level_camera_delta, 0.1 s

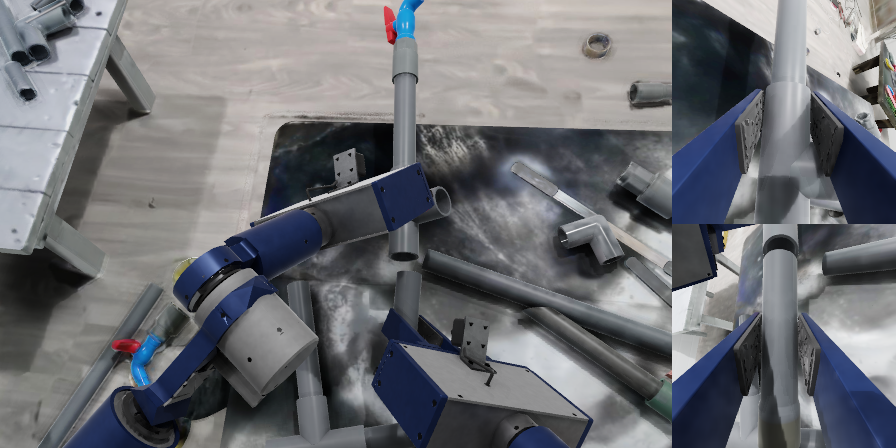R 18 579 138, -41 66 63, 82 57 -6, 25. L 21 583 304, 49 66 57, 82 -57 -4, 32. Camera 661, -9 91 40, 100 9 0

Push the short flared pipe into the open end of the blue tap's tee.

R500499503500499500475 L503498499501501500468
